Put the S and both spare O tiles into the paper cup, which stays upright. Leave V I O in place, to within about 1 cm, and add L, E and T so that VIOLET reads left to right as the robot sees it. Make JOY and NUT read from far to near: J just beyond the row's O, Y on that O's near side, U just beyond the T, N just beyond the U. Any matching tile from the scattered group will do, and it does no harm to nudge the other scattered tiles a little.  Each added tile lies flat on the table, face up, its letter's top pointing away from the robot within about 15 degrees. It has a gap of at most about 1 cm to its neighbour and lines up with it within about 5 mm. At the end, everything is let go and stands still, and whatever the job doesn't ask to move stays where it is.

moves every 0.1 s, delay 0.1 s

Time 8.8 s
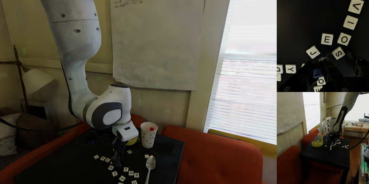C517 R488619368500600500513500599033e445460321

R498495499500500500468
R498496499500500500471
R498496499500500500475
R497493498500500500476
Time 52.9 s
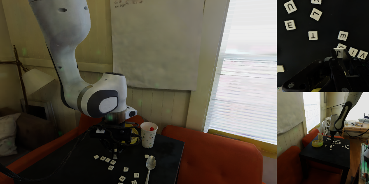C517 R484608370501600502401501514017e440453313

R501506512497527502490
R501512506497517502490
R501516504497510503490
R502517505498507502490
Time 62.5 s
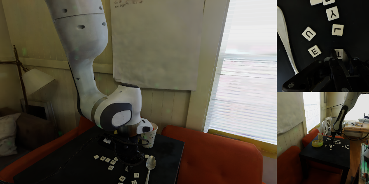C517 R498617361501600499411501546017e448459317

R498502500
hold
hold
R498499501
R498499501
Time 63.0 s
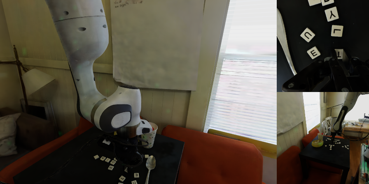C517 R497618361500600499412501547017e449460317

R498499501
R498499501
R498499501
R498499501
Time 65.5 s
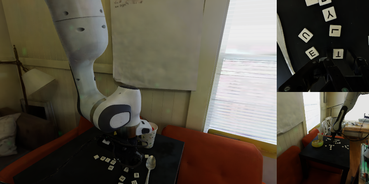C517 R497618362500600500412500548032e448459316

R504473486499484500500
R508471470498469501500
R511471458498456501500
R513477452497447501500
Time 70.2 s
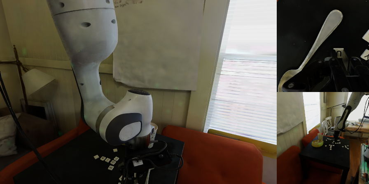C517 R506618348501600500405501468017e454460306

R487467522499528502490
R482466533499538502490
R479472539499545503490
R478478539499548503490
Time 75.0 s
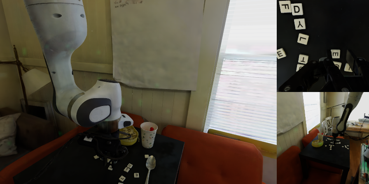C517 R479615362499600500404499526032e440454315

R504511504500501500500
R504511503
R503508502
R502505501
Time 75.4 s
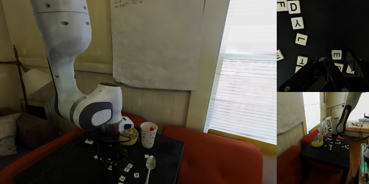C517 R479618362499600500404499528032e442456317

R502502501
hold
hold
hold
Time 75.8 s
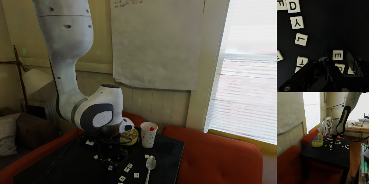C517 R480619363499600500404499528032e443457318

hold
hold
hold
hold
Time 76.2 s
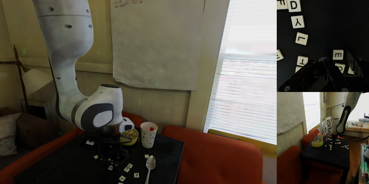C517 R480619363499600499404499527032e443457318

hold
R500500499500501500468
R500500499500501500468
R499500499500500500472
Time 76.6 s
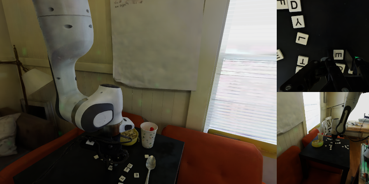C517 R480619363499600499404500528018e443457318

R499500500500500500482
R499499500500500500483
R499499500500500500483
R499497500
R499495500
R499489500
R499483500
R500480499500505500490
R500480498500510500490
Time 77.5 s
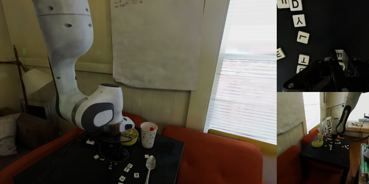C517 R481617364501600500404500528017e442456317

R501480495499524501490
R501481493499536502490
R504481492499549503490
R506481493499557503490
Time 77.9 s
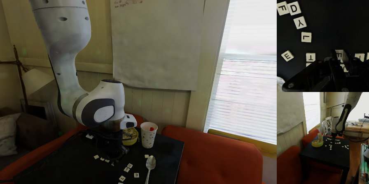C517 R484614364501600501414501551017e440455316

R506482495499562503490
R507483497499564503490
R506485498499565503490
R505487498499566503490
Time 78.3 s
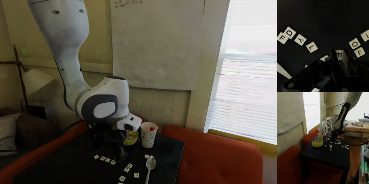C517 R489610363502600501468500595017e437453317

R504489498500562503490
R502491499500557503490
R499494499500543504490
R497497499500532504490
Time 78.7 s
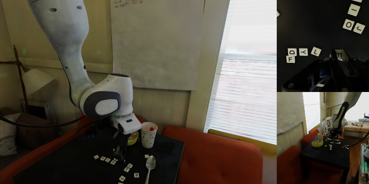C517 R492609362503600501521499598017e435453318

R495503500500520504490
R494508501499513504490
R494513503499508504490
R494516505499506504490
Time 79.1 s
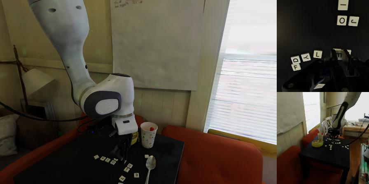C517 R492609362503600500541498591017e435454320

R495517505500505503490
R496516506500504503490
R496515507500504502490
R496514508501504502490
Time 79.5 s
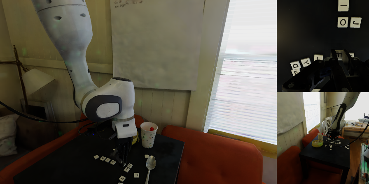C517 R492613362502600499544500590017e437456322

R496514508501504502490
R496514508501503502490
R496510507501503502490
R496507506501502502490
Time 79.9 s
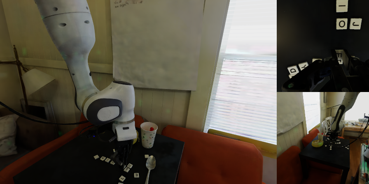C517 R492616364501600499546500589017e439458325

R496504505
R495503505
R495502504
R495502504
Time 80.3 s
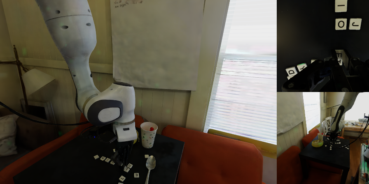C517 R493617364501600499546500589017e439459325

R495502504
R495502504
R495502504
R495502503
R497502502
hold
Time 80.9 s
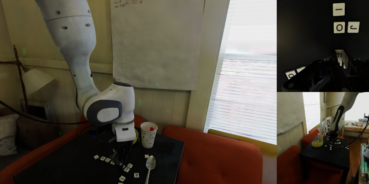C517 R491617365500600500548500588017e439459326

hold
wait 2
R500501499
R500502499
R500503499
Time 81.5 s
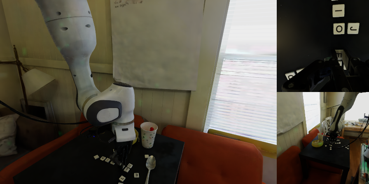C517 R491618365500600500548500588017e439459326

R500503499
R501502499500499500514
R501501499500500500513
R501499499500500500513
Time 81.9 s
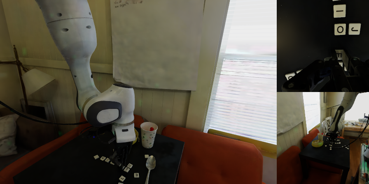C517 R491618365500600500548501588021e440459326

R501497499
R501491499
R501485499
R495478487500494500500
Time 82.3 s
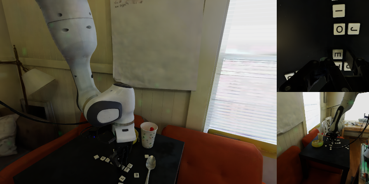C517 R491618365500600500548500588030e439459326

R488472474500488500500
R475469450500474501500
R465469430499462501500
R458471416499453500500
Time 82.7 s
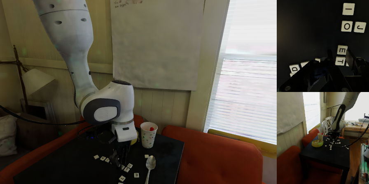C517 R490614360500600500535500594030e437456321

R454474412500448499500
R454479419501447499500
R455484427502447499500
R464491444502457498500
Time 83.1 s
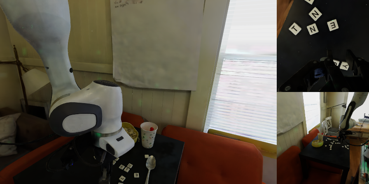C517 R480610335498600499485501599030e432448307

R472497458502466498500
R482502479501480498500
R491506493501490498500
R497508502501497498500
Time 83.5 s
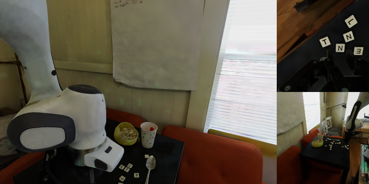C517 R473611322498600499455500589030e429446302

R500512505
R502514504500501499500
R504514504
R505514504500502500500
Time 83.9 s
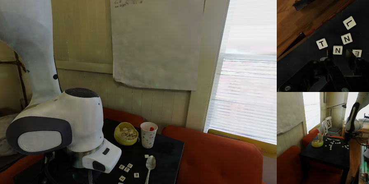C517 R472613324499600500454500589030e432447304

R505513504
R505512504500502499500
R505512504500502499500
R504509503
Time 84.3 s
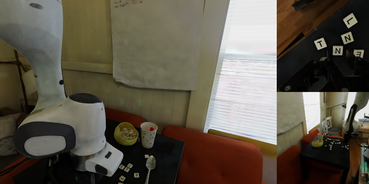C517 R473617325499600500455500589030e437450307

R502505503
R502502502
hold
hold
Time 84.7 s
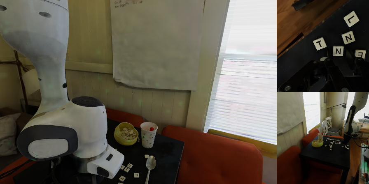C517 R474619326499600499455500589030e439451309

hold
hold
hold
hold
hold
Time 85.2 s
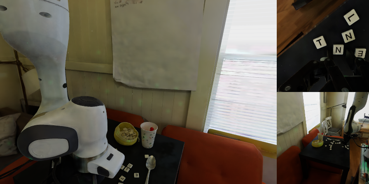C517 R474619326500600500456500590030e439451309

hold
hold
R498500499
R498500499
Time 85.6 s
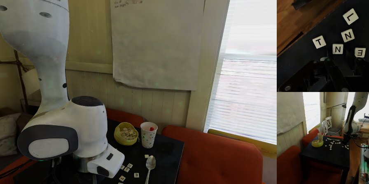C517 R474619326500600500457500590030e439451309

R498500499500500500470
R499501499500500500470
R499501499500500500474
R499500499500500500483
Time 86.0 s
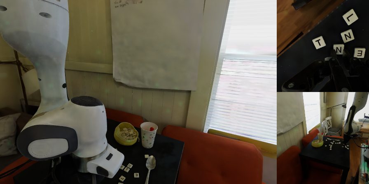C517 R474619326500600500457500590017e439451309

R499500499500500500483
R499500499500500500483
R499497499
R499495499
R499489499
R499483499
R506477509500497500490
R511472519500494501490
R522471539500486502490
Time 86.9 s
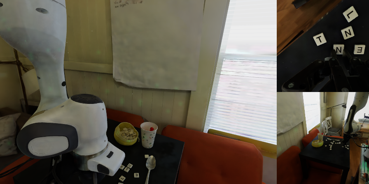C517 R476616327501600500456500590017e437450308

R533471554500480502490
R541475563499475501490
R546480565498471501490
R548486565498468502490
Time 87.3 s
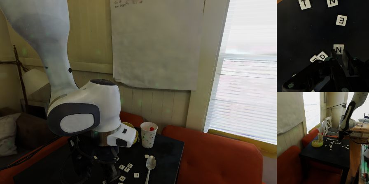C517 R484609343502600502441499581017e433449309

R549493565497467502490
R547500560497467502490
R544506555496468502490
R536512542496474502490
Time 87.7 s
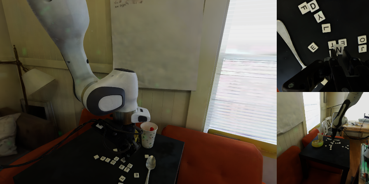C517 R496604364502600503420500560017e436452314

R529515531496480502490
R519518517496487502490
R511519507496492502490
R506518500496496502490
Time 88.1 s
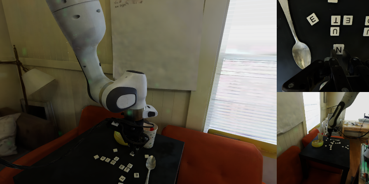C517 R504608374501600503412500547017e443458320

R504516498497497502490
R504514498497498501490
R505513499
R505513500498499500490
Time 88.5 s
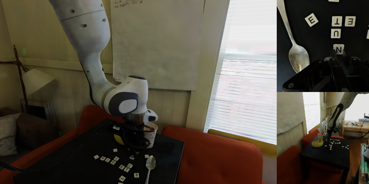C517 R503613374499600501412499547017e446461322

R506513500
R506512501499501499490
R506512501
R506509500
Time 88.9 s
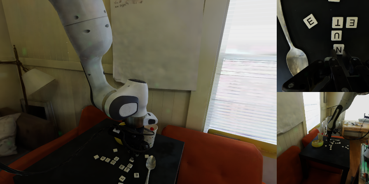C517 R503616374499600501412499548017e448463323

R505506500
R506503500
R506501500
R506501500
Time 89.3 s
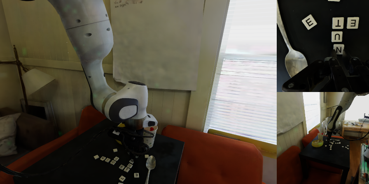C517 R503617374499600501412499548017e448464324

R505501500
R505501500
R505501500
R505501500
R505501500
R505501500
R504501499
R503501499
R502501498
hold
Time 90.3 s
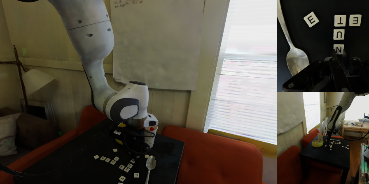C517 R504617375500600501412499548017e449464324

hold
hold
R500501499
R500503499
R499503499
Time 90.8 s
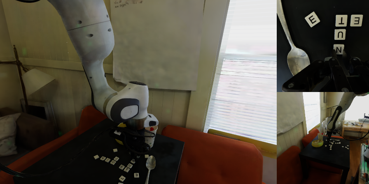C517 R504617374500600501412500548017e449464324

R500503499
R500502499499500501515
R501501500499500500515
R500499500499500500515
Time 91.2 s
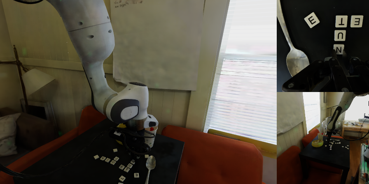C517 R504618374500600500412500548026e449465325

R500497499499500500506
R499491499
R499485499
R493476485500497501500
